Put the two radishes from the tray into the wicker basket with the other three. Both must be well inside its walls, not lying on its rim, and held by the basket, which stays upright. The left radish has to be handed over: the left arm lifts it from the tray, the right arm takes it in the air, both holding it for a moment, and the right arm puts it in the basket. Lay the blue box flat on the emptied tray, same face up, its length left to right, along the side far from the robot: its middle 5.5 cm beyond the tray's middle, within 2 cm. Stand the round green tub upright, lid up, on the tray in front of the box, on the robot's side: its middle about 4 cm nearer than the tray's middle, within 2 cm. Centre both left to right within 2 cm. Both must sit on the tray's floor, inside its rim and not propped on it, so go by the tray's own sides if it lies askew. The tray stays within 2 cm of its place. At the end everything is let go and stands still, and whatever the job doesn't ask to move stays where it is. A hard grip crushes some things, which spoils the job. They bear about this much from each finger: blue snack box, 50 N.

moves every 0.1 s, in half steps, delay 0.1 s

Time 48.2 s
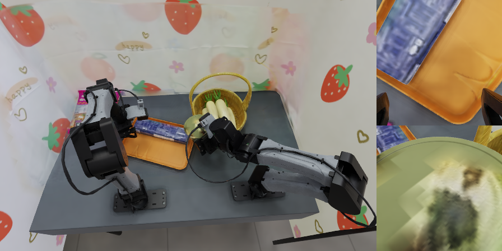C558 R504684352449561560574496567090 L433683361525596512543500410082

R349480511521518534500 L434440480506446473500
R354506503517520531500 L465456490507466483500
R359520498514520528500 L485470496506482491500
R366516499512518528500 L498480498503492494500
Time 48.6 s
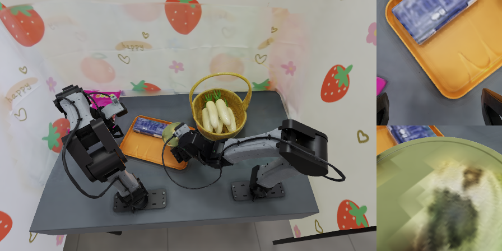C558 R482696348449560562574493567090 L423678358529593521562498422082

R372506500512516528500 L500482500503494496500
R394490506512516526500 L500482500503494496500
R417494503509512520500 L500482500502494498500
R448484508508510515500 L498482500
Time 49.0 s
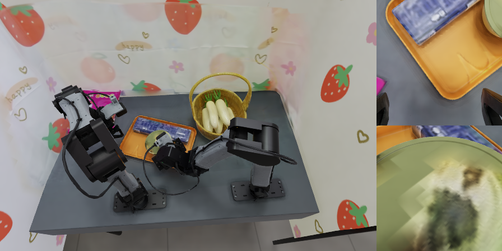C558 R466703345447556564575495566090 L423678358530593521563498422082

R464474511508510515500 L498482500
R478468513508508513500 L498484500
R482470511506508511500 L500488500
R486470510507508509500 L502492498
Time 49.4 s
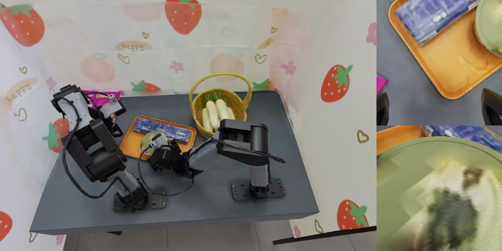C558 R463704345446555564575496566090 L423677358530593522564497423082

R486472510507508509500 L500494500
R489472508507508509500 L500496500
R491474509507508509500
R491478509505506507500
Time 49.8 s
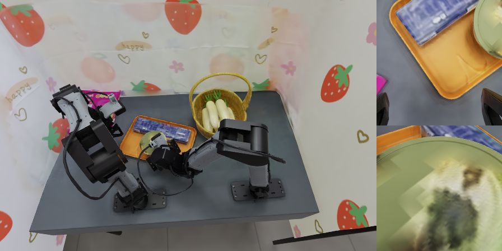C558 R462702346446553566576497565090 L423676358530593523565498424082

R493484507503506507500
R497490504
R500496502
hold
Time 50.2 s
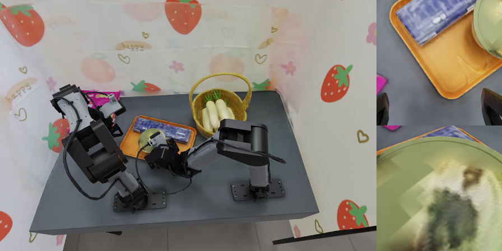C558 R461700347447550568578498562090 L423676358530593523565498424082

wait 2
R501506496496498501500
R501510492489498502500
R501520492487498504500
R503528492485496504500
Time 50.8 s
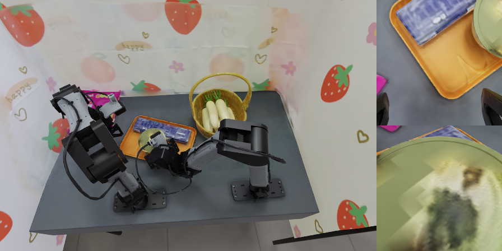C558 R461700347446550568579501562090 L423676358530593523565498424082

R505536495488496502500
R507544495492496499500
R513544494495496495500
R515538496495498493500
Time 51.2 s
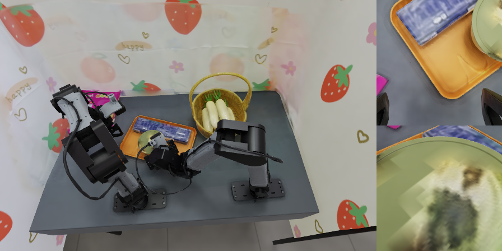C558 R460704346445552566578504562090 L423676358530593523565498424082

R512524498495498495500
R511516498
R511516498497496495514
R509516497497496495508
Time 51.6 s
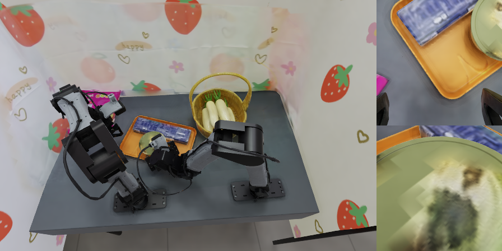C558 R460705346445552566578504562091 L423676358530593523565498424082

R509516497497496495506
R511518498497498495500
R512516498497498493500
R510514500
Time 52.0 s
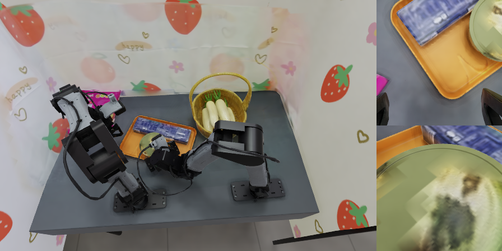C558 R460705345444552565578505563097 L423676358530593523565498424082

R519508493497500491500
R528502486497500491500
R545488469495494483500
R560474451494488475500
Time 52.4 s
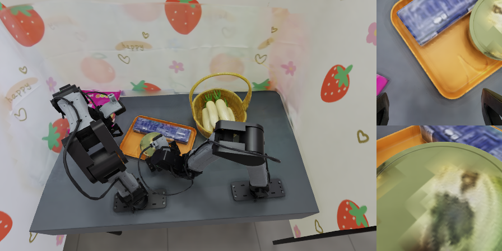C558 R463705345445554564578505563097 L423676358530593523565498424082

R572442442487476466500
R573416437482464461500
R562406451481462465500
R548412463483464467500
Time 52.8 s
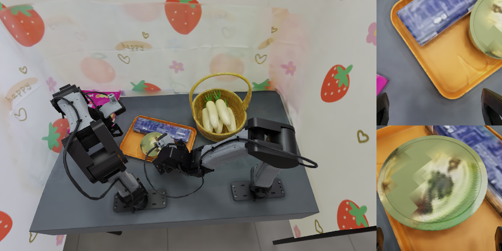C558 R472692337444564553569501572097 L423676358530593523565498424082

R523440481489476478500
R509464493496488487500
R505486495499494492500
R501486496
